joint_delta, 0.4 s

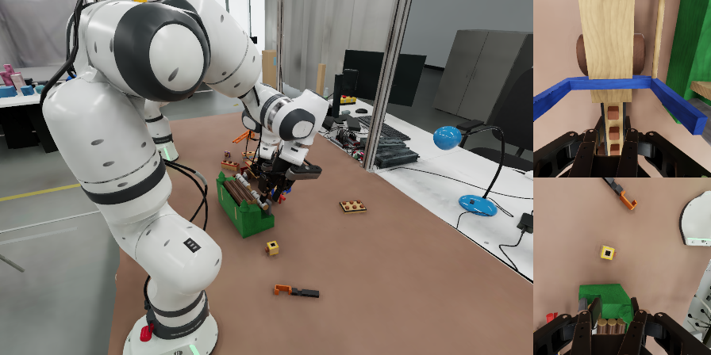R joints 32 -10 -3 -140 15 114 96, 310 -292 201, -36 10 -93, -91 -26 32, 50. L joints -43 40 -11 -92 13 118 22, 409 46 56, -8 20 -98, -99 -16 5, 32. Camera 53 -936 716, 30 79 -53, 93 -36 0

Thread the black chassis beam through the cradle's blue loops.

R500500500500500500500499 L495515498536502486509468
